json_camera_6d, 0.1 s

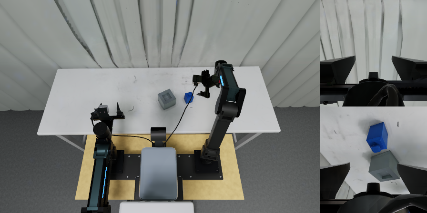R 235 -112 1077, -46 23 86, -13 94 -32, 84. L -266 -7 929, -3 -86 50, -100 4 0, 84. Camera 1081, -1 -46 -89
{"right": {"position": [0.235, -0.112, 1.077], "rotation": [0.881, 0.257, 0.397, -0.128, 0.938, -0.323], "gripper": 0.084}, "left": {"position": [-0.266, -0.007, 0.929], "rotation": [0.018, 0.501, 0.865, -0.999, 0.038, -0.001], "gripper": 0.084}}

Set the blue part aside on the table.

{"right": {"position": [0.236, -0.106, 1.106], "rotation": [0.892, 0.074, 0.445, 0.136, 0.897, -0.421], "gripper": 0.084}, "left": {"position": [-0.266, -0.007, 0.929], "rotation": [0.018, 0.501, 0.865, -0.999, 0.038, -0.001], "gripper": 0.084}}
